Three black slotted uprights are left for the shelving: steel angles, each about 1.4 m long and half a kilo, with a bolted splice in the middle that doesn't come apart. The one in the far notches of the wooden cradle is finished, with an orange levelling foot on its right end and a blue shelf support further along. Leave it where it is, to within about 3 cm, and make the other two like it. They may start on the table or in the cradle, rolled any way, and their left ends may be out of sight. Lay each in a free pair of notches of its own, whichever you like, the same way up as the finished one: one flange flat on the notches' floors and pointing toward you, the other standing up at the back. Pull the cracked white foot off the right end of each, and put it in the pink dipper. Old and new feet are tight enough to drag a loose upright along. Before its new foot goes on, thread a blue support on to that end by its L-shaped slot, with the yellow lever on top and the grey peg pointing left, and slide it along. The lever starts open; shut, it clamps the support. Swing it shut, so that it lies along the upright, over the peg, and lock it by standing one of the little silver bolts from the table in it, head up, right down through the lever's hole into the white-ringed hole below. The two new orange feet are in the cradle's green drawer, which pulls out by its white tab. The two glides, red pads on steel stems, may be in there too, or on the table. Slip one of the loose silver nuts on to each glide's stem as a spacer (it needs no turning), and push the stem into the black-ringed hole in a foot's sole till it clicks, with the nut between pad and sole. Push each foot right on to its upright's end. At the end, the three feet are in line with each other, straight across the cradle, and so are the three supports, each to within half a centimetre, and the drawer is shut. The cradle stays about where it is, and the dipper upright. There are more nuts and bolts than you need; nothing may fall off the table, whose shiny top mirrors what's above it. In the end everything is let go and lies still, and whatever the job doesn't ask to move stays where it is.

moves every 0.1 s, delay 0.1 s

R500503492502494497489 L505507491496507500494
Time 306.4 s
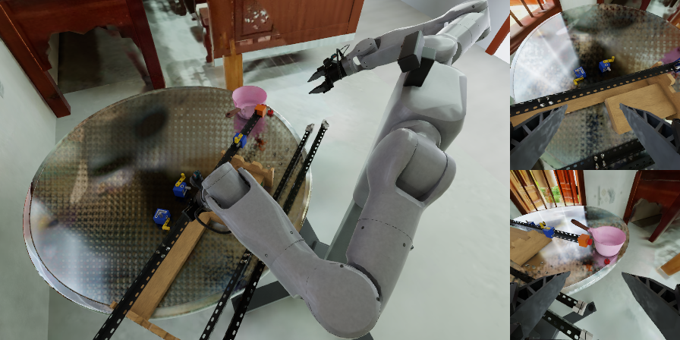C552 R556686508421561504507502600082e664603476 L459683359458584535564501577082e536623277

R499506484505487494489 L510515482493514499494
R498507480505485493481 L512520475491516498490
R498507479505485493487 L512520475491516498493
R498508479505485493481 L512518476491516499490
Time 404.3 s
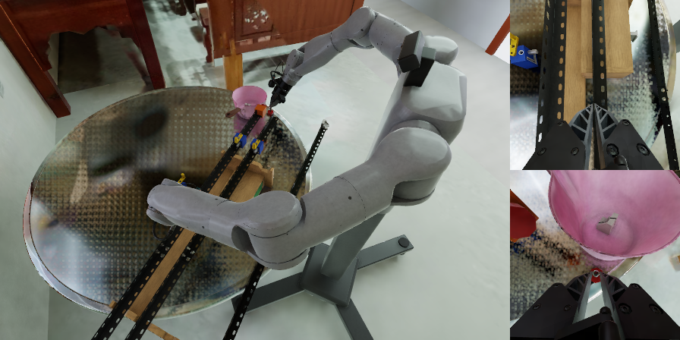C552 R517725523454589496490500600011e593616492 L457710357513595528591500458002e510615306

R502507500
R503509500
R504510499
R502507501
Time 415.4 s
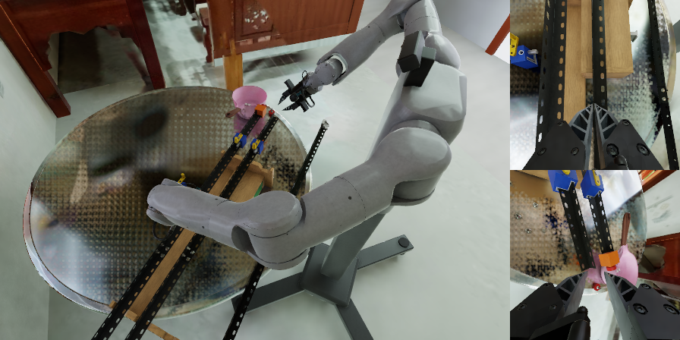C552 R525696487438577517440440553026e625599495 L457710357513595528591500458002e510615306

R497497495510484496500
R498497494510484495500
R498497495510484495500
R497497494510484496500
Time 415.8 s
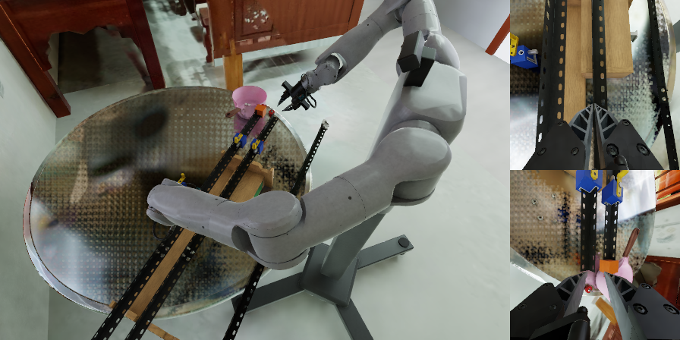C552 R525695484440579514426438528026e620594495 L457710357513595528591500458002e510615306

R497499494510484496500
R498501492510484495500
R499504491511485495500
R499506490512485495500
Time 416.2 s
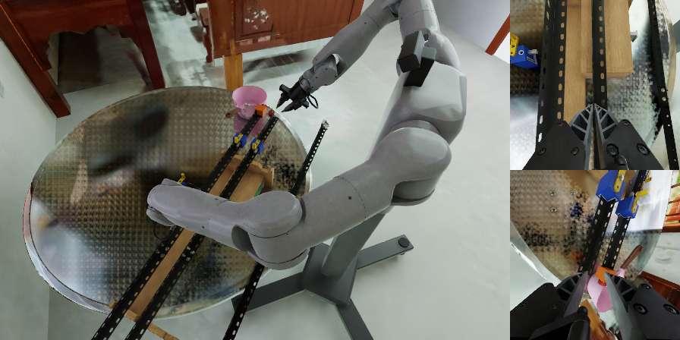C552 R524695481441580512419441502026e613589493 L457710357513595528591500458002e510615306

R501510487512485494500
R501512486512485494500
R501514484512485494500
R500516483513486494500
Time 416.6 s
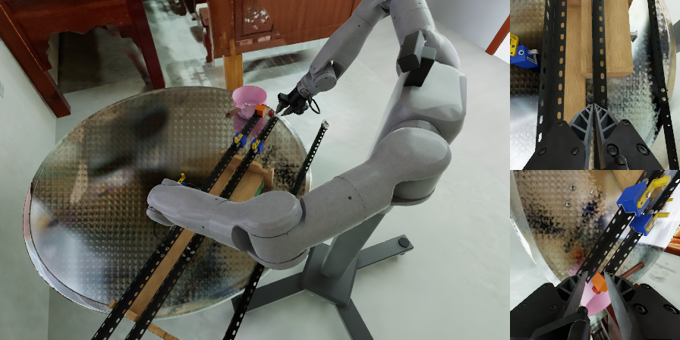C552 R523698477445582514418449475026e602585491 L457710357513595528591500458002e510615306

R501518481513486494500
R502521478513486494500
R502523477514486494500
R502525476514486494500
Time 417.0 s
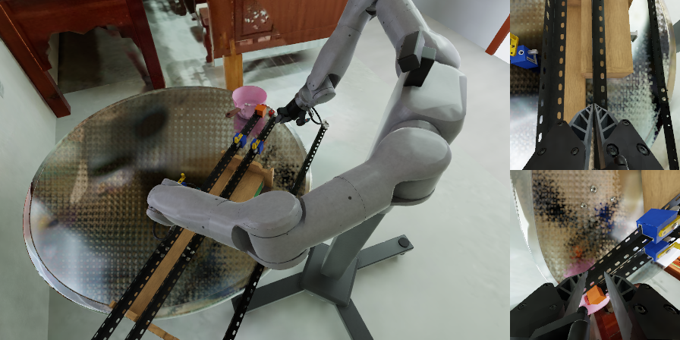C552 R523705471448583520421462451026e585585485 L457710357513595528591500458002e510615306

R501525476514486494500
R501526476514487495500
R500524478513488495500
R501521480511489495500
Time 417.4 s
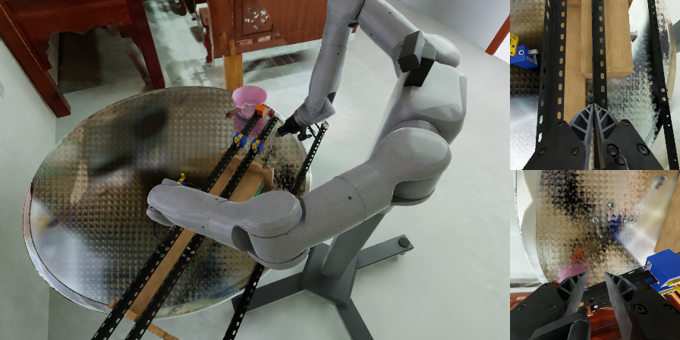C552 R523715463449582528429480432026e568590475 L457710357513595528591500458002e510615306

R499515484509491497500
R500509490505495498500
R500507493504496499500
R499507494505496499500
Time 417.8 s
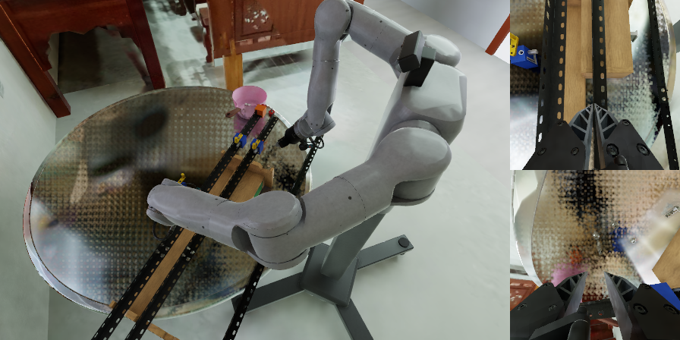C552 R523720457450581532436490424026e558595465 L457710357513595528591500458002e510615306

R500508494504495498500
R500506495504496499500
R501505497503497499500
R500505496503497499500
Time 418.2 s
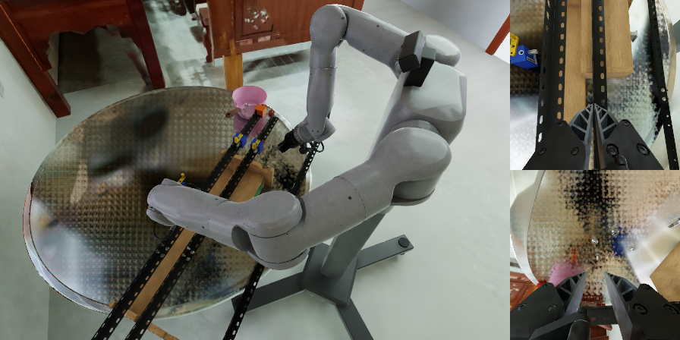C552 R523723455450580533440496420026e554598461 L457710357513595528591500458002e510615306

R500504498503498499500
R500504497503498500500
R500504498503498500500
R500503499
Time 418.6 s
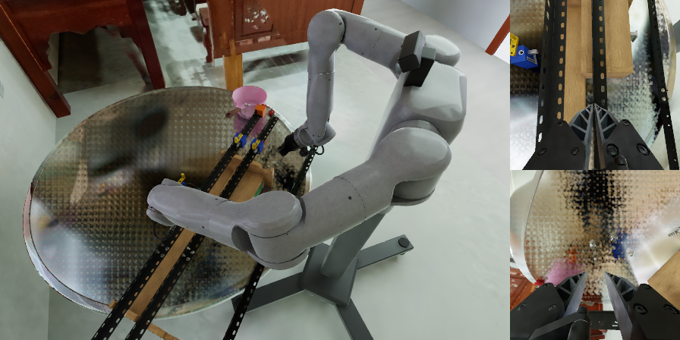C552 R523724453450579535442499418026e552600457 L457710357513595528591500458002e510615306

hold
hold
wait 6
R500506501
R499511501
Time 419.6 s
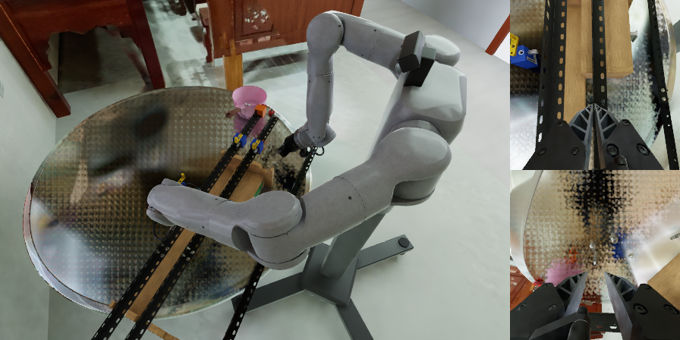C552 R523725453449579535443500418026e552601456 L457710357513595528591500458002e510615306

R499512501
R498510501
R498508501
R498506501
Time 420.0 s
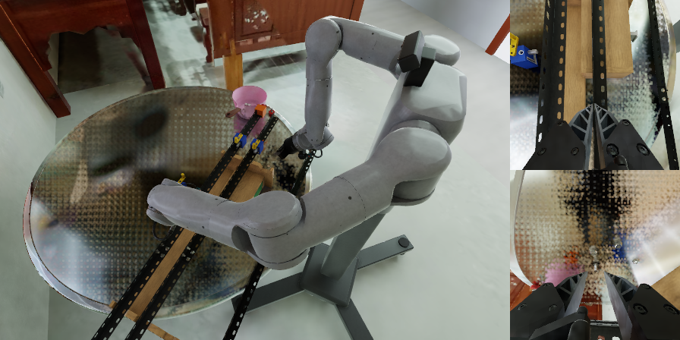C552 R522729454449578536443500418026e551604456 L457710357513595528591500458002e510615306

R499504500
R499504500
R499504500
R498505501
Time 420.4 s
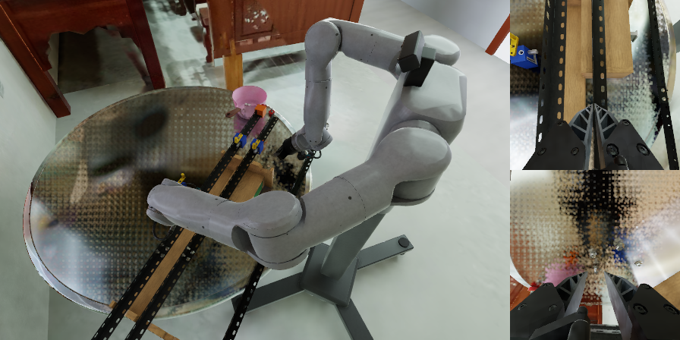C552 R521731455449578536443500418026e551606456 L457710357513595528591500458002e510615306

R498505501
R499503500
hold
R500501499499500499474
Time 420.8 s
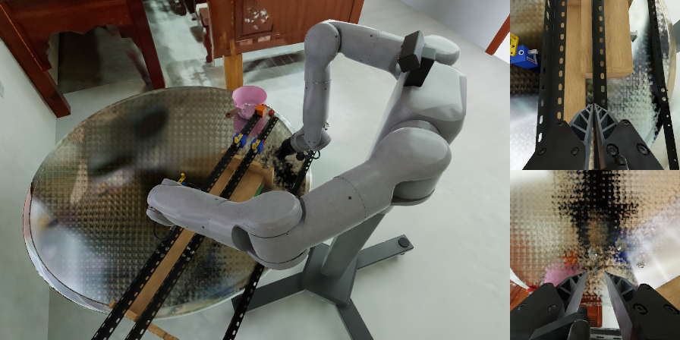C552 R521732455449578536443500418026e551607456 L457710357513595528591500458002e510615306

R500500499499500499474
R499499500500500500488
hold
hold
